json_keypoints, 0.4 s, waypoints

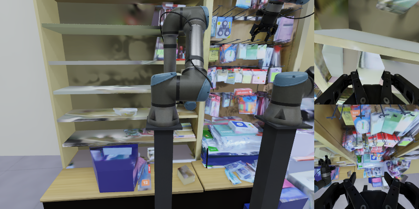R 371 -352 1025, 48 1 -88, 0 -100 0, 88. L 543 126 734, 93 9 34, -3 98 -19, 63. Camera -716 333 887, 97 -2 -25, -2 -100 0
{"right": {"points": [312.9, -352.4, 1130.0, 370.6, -297.8, 1025.2, 371.2, -405.4, 1024.7]}, "left": {"points": [430.8, 114.5, 692.8, 541.7, 166.4, 726.2, 544.3, 85.3, 741.6]}}

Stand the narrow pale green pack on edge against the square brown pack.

{"left": {"points": [434.1, 114.0, 686.7, 545.9, 141.9, 726.4, 547.3, 99.1, 729.6]}}
